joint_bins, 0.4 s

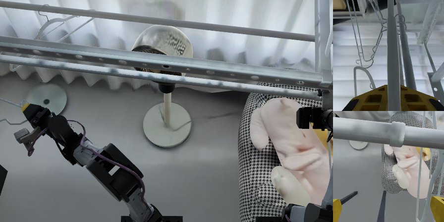R joints -13 77 97 -83 -6 -12, 274 -277 318, 48 0 -88, 1 -100 1, 94. L joints 48 104 54 50 -8 -91, 335 637 240, 56 83 1, -2 0 100, 6. Camera -248 179 1445, 43 0 -90, 1 -100 0

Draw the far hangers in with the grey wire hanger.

128 128 128 128 128 128 255 123 104 93 143 126 136 0
